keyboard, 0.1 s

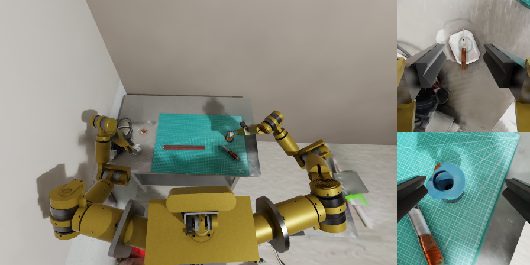R 246 1155 691, -18 86 47, 93 0 36, 91. L -406 1196 592, 20 97 11, 47 0 -88, 50. Camera 1252, 0 86 51, 100 0 0

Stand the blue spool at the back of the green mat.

R> a7 r1 i1 L> z2
